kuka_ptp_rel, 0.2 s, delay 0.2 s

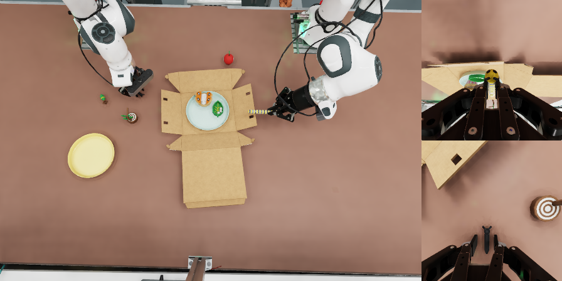R joints 21 11 12 -158 -8 168 -11, 310 -302 12, -1 0 -100, 79 -61 -1, 36. L joints -8 9 -12 -138 -64 143 -56, 449 251 122, -1 -60 -80, 100 -1 -1, 14. Camera 838 29 927, -32 -1 -95, -2 100 0

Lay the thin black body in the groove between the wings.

R: PTP_REL {A1 -0.03, A2 -0.07, A3 0.08, A4 -0.05, A5 -0.06, A6 0.08, A7 0.17}
R: GRIP(0.0)
L: PTP_REL {A1 -0.01, A2 -0.08, A3 -0.01, A4 -0.06, A5 0.01, A6 -0.02, A7 -0.04}
L: GRIP(0.0)
